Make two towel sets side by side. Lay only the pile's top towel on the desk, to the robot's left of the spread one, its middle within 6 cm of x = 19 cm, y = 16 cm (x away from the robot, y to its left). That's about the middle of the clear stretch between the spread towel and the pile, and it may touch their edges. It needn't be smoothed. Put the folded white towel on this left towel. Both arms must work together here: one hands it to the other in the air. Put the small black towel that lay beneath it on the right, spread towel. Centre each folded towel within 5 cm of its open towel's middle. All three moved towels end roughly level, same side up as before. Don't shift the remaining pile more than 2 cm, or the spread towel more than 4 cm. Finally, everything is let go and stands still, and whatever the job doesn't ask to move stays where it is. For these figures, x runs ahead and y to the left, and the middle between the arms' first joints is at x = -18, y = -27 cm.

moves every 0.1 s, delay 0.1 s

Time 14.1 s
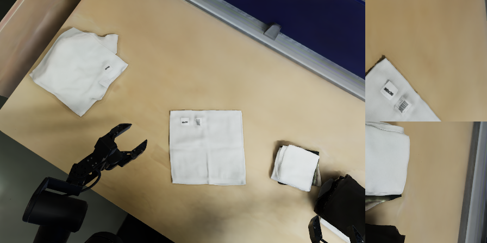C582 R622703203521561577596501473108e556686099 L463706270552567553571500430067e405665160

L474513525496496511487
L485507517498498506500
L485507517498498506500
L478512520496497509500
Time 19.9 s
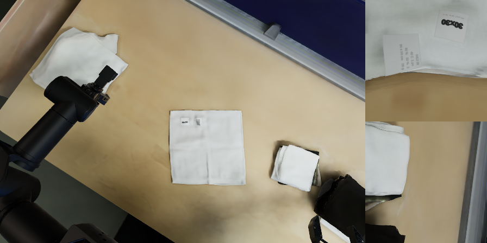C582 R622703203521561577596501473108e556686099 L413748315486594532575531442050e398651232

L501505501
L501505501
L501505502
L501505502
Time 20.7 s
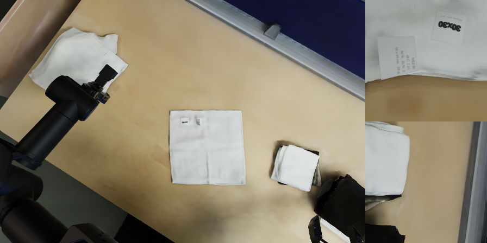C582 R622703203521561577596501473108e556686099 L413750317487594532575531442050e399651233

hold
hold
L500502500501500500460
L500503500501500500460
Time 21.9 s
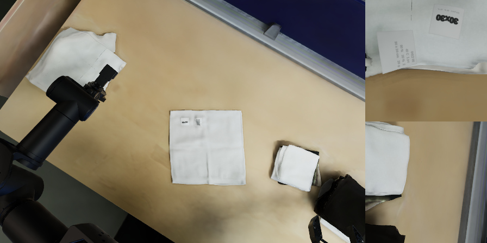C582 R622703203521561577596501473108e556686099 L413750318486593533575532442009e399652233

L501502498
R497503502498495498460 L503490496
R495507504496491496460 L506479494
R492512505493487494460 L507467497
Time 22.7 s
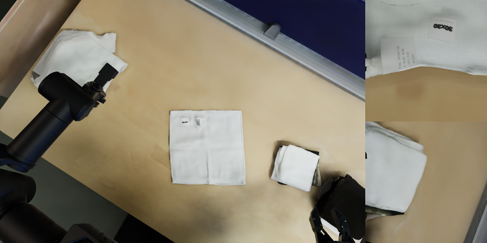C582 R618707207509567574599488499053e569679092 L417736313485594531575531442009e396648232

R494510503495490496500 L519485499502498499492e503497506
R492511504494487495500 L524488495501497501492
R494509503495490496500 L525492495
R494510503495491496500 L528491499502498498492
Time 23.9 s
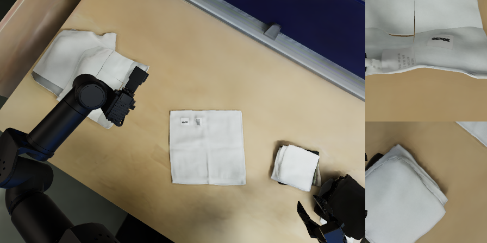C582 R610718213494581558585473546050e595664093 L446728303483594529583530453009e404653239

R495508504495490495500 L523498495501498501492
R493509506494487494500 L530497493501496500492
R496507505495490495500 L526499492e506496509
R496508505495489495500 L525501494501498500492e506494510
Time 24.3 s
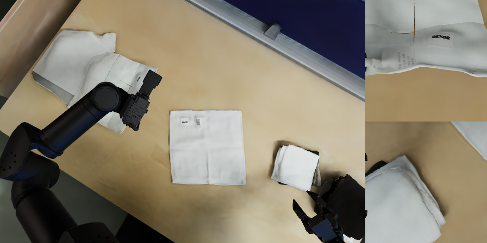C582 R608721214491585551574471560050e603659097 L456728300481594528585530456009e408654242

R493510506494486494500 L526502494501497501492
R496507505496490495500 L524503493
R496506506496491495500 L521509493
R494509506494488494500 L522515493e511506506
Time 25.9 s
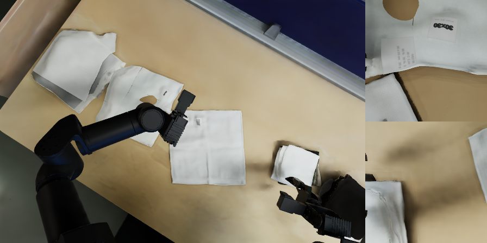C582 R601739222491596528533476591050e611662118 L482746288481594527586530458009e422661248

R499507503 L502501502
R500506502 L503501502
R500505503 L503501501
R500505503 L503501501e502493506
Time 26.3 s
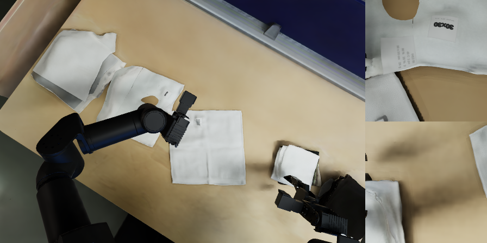C582 R600741223491596528533476591050e610664119 L483747288480594528586530458009e423660249

R499505503 L502501501e502492507
R500504502 L500499503
R500502501 L500499503
L500498503
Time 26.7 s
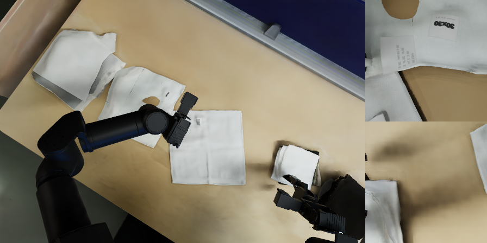C582 R600743223491596528533476591050e610665120 L484748288480594527586530458009e423659250

L500498503
L500498503
L500498502
L500499502
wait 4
R502502500
R504503500
R505504499
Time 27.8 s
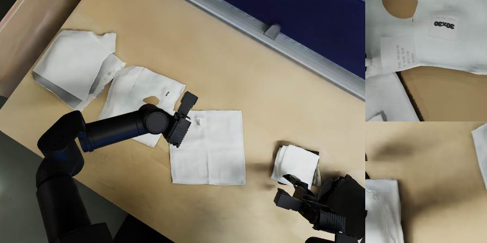C582 R601743224492595529533476591050e610665120 L484747288480594528586530458009e423659250

R503505500
R503506500
R502505500
R500505501
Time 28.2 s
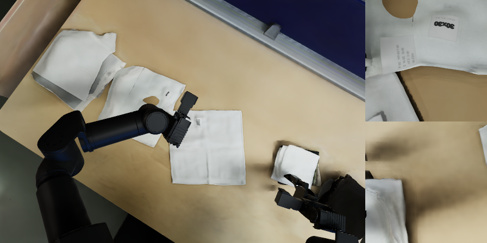C582 R602745224492595529533476591050e610665120 L484747288480594528586530459009e423659250

R499506502
R499506502
R500500500
R500500500
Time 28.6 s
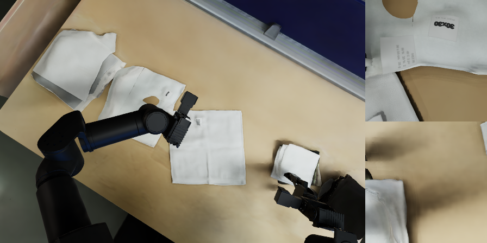C582 R602747225492595529533475591050e609666121 L484747288480594528586530459009e423659250

hold
hold
hold
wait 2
R500502499500500500460 L500500500500499500522
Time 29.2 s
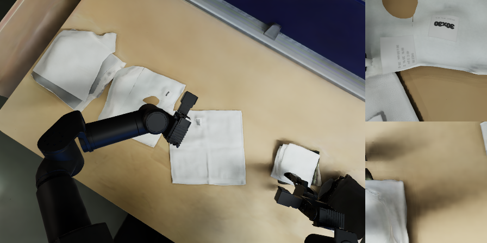C582 R602747225492595529533475591050e609666121 L484747288480594528586530459009e423659250

R500504499501500500460 L500500500500499500522
R499504498500500500460 L500500499500500500519
R498505495498500500476 L500500499500500500508
R499504496499500500489
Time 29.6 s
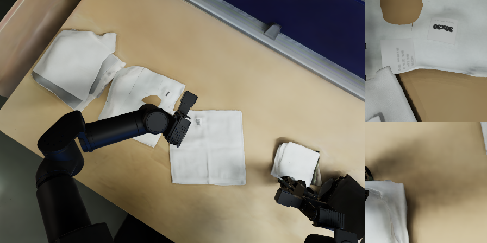C582 R602746226492595530533474591010e609666121 L484747289480594528586530459028e423659250

R499504496499500501492
R499504496499500501492
R499503496499500500492
R499503496
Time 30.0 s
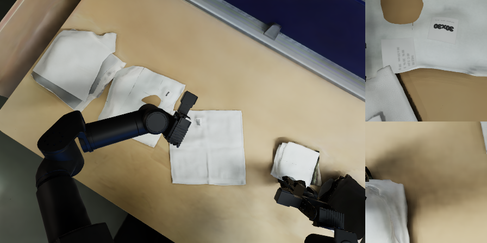C582 R602746226492595530533474591009e609666121 L484747288480594528586530459030e423659250

R499504496
R499504496
R499503496
R500493498 L504484497500500500540
R501484500 L508468495500501500540
R502474505 L518466493504507496540
R504469508 L524473489508512493540
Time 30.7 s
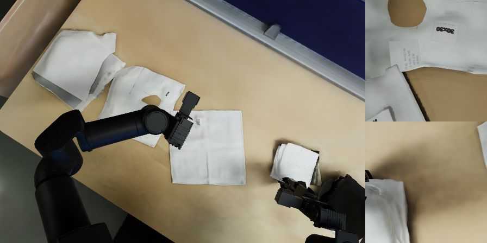C582 R602744225492596528533476591009e610665121 L486740287481594529586530458063e422657251

R504465509 L526482483508515492538e488488500
R505463510 L525487481508516492527e489489500
R505461512 L523487483508516493513
R506461513 L523488482508516492500
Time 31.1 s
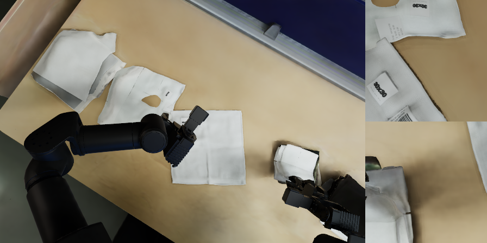C582 R603731228491596528533476591009e612663123 L497732281499591542579527445104e418654251

R505462513 L523489482508516492500
R505462514 L522489480507515493500
R502462515 L523489480507515493500
R500462517502498500492 L523489481508516493500
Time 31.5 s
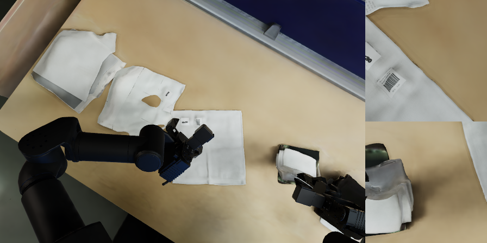C582 R605717232492596528533476591009e614660127 L507727275519584551568526432106e415653249

R493467518502496500492 L522490480508516493500
R488471517501494500491 L522490480507515493500
R479478516501492500492 L522490480507515493500
R474481516501491500492 L522489480508515493500
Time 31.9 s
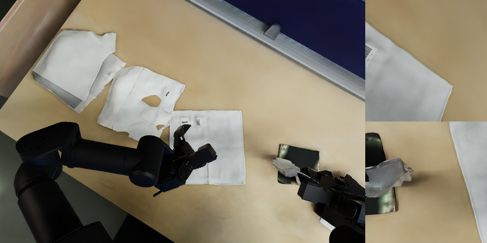C582 R601706237489596528527476593009e616659135 L517721268540574554555528421106e413652247

R469486514500489500491e503494521 L522490480507515493500
R467489514501488500491e504491521 L522490480507516492500
R467490513501488499491 L521490481508515492500e493503492
R466491512500488500491 L520491480507515493500e495505492
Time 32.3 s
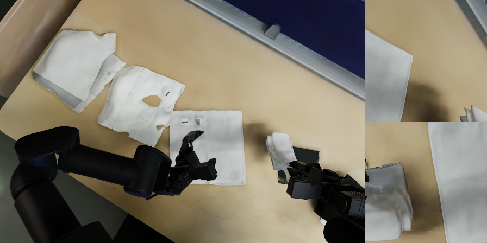C582 R589701242485596525513477596009e616658143 L527716261560561552540533415106e411652246

R465492512500488500492 L522491480507515493500
R470493512501489500491 L520490483507513494500
R480495508501493500491e503489514 L512497487504508497500
R486496506500495500492e505486511 L511496489503508496500
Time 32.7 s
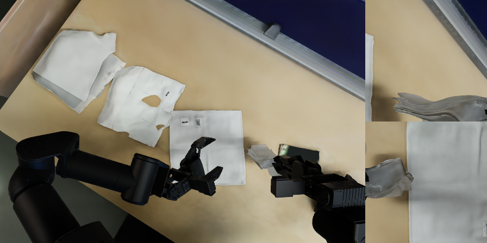C582 R576699247481595523498476597009e614658151 L535712255574550545527539412106e409654244

R489495505500495499492 L513494490504509496500
R487496505501495500491 L510496492504508497500
R489497504500496500491 L509497493503506497500
R491498503e503490508 L507498495502504498500
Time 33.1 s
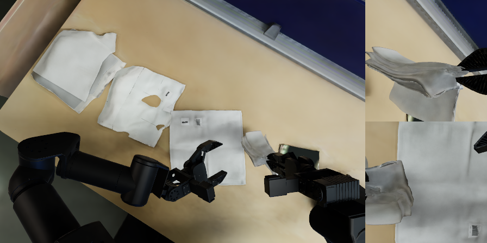C582 R571698248480596521492477597009e615655155 L540709251582543538519542411106e409654243

R492497504500498500491e505488507 L506499496502504499500
R495497502501497499491 L505498496502503498500
R495497502 L504499497502502499500
R495498502500498500491 L504500496501503499500
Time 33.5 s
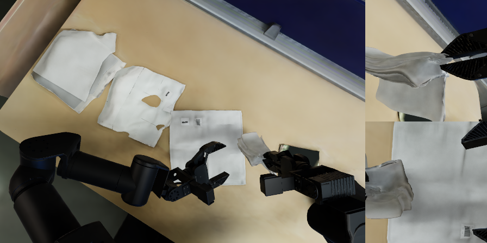C582 R568697249479596521489477597009e616652158 L542708249585540535516544412106e410654243

R494498503e502492505 L504499497501503499500
R494498503500498500491e503490505 L503499498501502499500
R498498501 L502500499
hold
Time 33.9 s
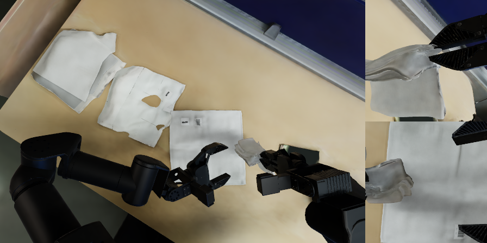C582 R566697250479596520486477596009e616651159 L544707248586538533514545412106e410654243

hold
hold
hold
hold
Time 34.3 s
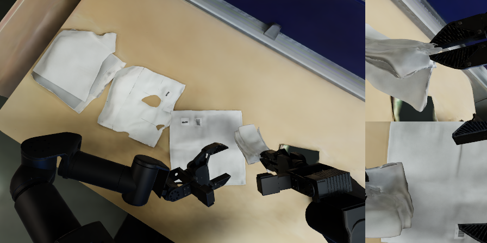C582 R566697250479596520486477596009e616650159 L544707248586538533514545412106e410655244

hold
L512506504
L524511509
L528512512
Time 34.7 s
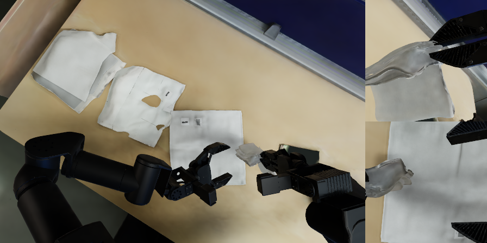C582 R566697250479596520486477596009e616650159 L547709249587538533514545412106e412657244

L525510512
L521508510
L515506507
L512504506
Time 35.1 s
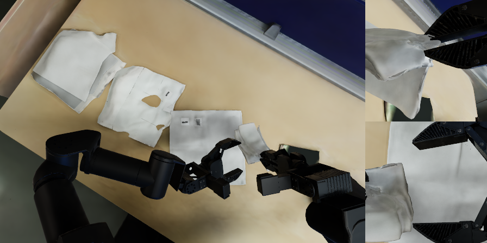C582 R566697250479596520486477596009e616650159 L556713252587538533514545412106e421663246

L510504505501501500500
L509503505
L507503504e505507497
L506503502e504507496
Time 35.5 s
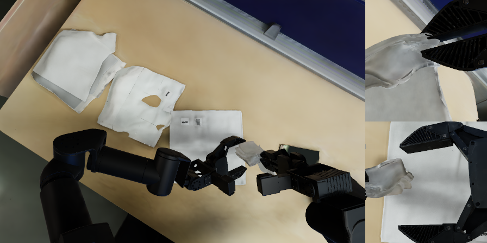C582 R566697250479596520486477596009e616650159 L560715254587537532513546412106e424665246

L504503503
L504503503
L504502503
L505502503
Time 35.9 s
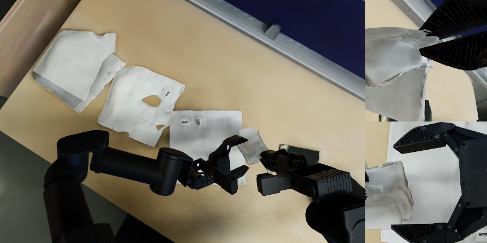C582 R566697250479596520486477596009e616650159 L562716255587538532513546412106e426667245

L503501503
L501499502
L500499501
hold
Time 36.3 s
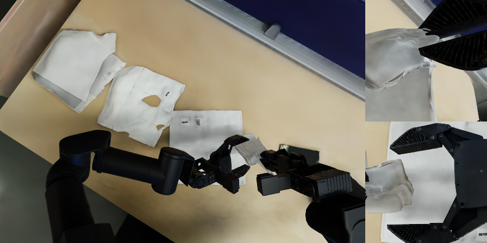C582 R566697250479596520486477596009e616650159 L563716255587538532513546412106e427668245

hold
hold
hold
L500500500500500500460
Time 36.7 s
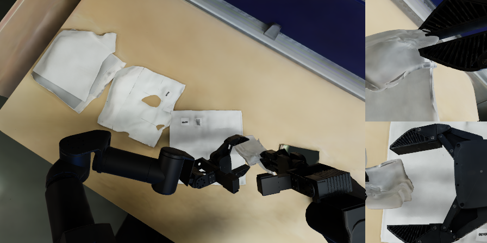C582 R566697250479596520486477596009e616650159 L563716255587538532513546412106e427668245

L500500500500500500460
L500500500500500500460
L500500500500500500460
L500500500500500500460
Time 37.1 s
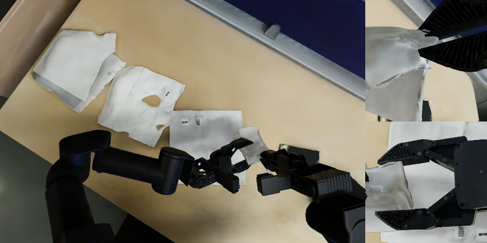C582 R566697250479596520486477596009e616650159 L563716255587538532513546412065e427668245

L500500500500500500460
L500500500500500500460
L500500500500500500467
L500500500500500500474
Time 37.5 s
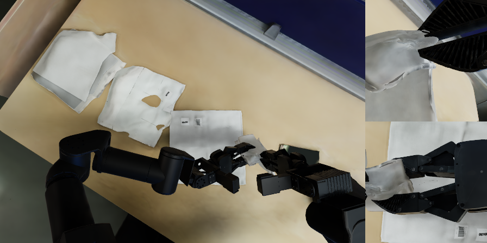C582 R566697250479596520486477596009e616650159 L563716255587537532513546412027e427668245

L500500500500500500474
L500500500500500500474
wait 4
R507497502500500500540
R513493503500500500540
